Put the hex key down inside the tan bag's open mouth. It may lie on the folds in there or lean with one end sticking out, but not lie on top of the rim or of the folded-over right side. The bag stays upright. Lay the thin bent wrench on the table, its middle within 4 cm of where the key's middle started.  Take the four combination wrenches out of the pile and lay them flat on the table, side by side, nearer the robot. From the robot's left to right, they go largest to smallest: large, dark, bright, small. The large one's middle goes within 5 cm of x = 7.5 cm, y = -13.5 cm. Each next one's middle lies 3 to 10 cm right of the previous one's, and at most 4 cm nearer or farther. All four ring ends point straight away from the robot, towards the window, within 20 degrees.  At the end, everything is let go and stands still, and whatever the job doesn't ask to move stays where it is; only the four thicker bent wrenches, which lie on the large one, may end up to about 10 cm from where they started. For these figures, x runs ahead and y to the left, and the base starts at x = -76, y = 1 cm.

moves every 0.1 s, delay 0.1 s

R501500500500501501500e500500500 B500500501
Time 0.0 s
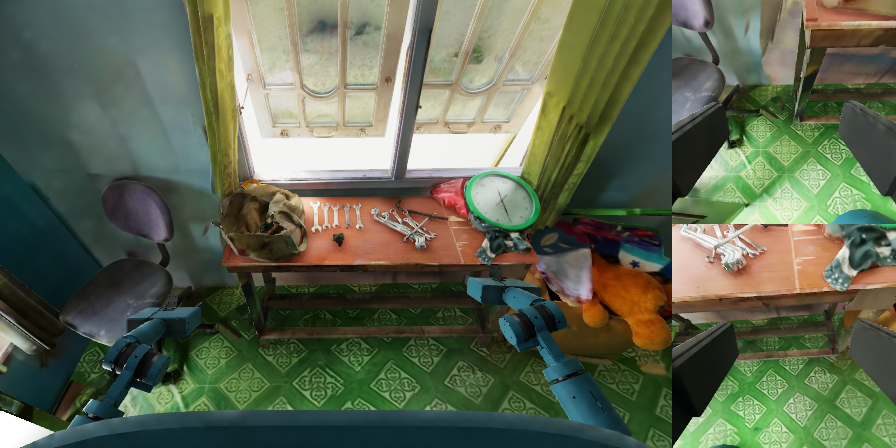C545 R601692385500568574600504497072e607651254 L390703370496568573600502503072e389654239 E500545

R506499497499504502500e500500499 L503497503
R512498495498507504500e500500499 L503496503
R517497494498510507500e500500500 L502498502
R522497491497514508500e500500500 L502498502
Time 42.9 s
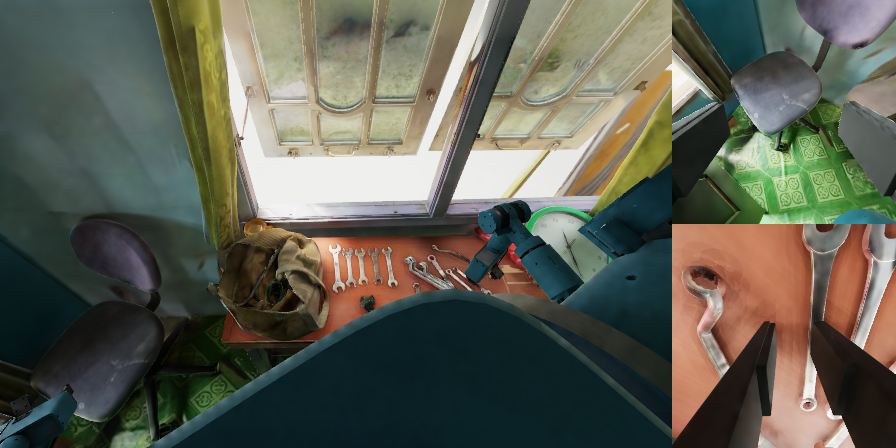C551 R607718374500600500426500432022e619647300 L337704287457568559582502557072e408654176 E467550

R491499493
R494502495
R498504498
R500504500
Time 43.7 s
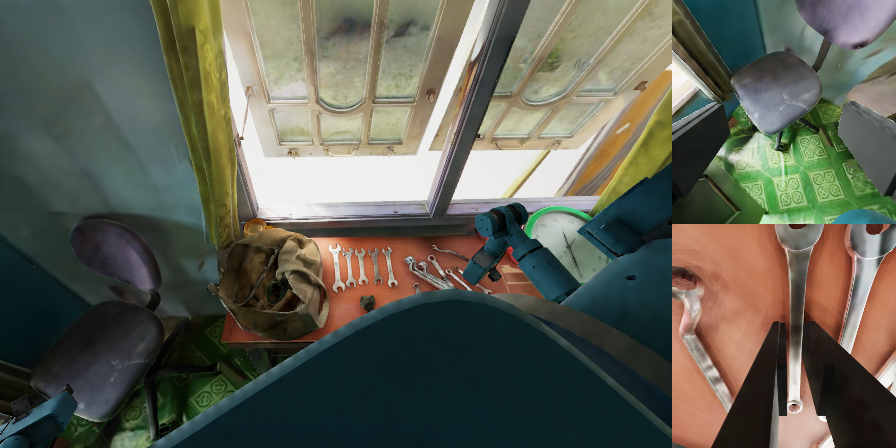C551 R605718373500600500426500433009e618647298 L337704287457568559582502557072e408654176 E467550

R500500500500500500494
R500500499500500500494
R500500500500500500494
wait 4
R500492500
R500485500
R499474499
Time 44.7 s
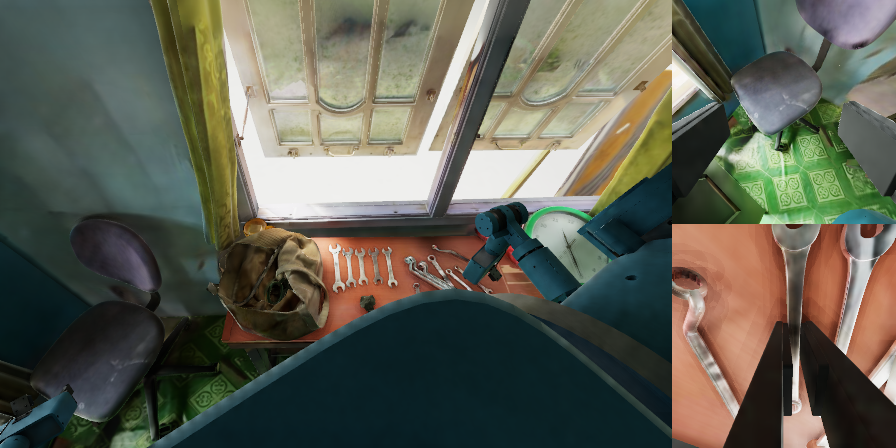C551 R605717372500600500426500433007e618647298 L337704287457568559582502557072e408654176 E467550

R498465498
R486475483501512500494
R474487467501524500494
R466497456500528501494
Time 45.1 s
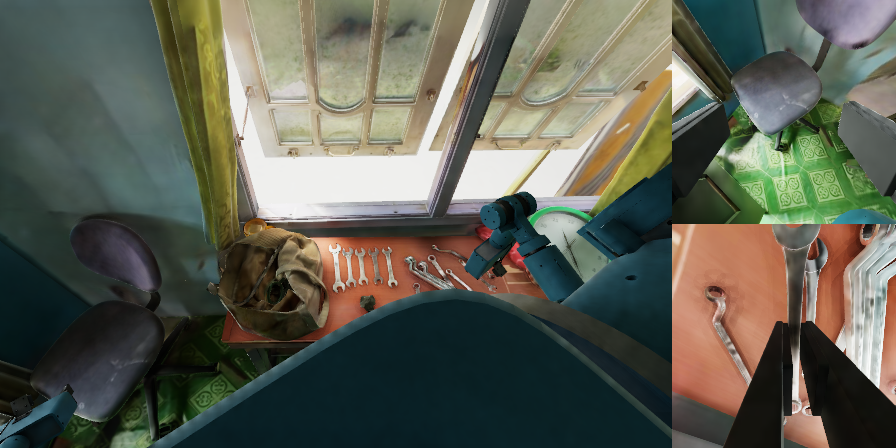C551 R601705367501600501418502443007e615648295 L337704287457568559582502557072e408654176 E467550

R464501454500529501494
R464504455499528501494e450510456
R466504458499526501494e450506457
R475514470500518501494
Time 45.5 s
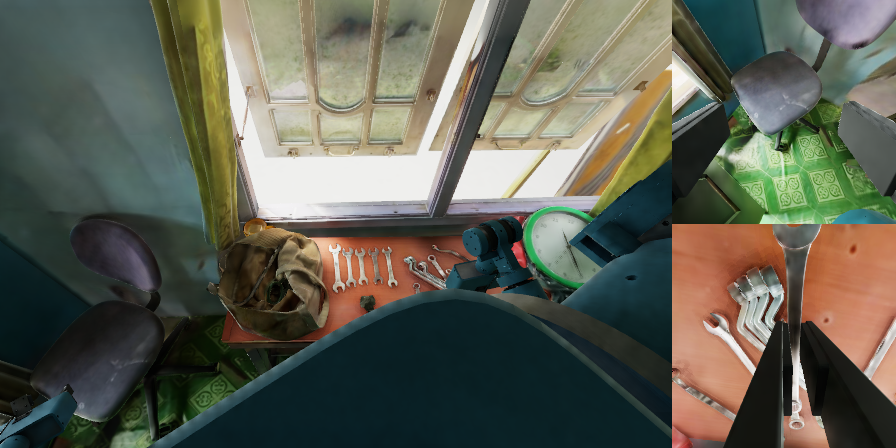C551 R587706349501600501401501483007e598653279 L337704287457568559582502557072e408654176 E467550

R484525481500509501494
R494525490499504500494
R498522496
R501515499e509498496
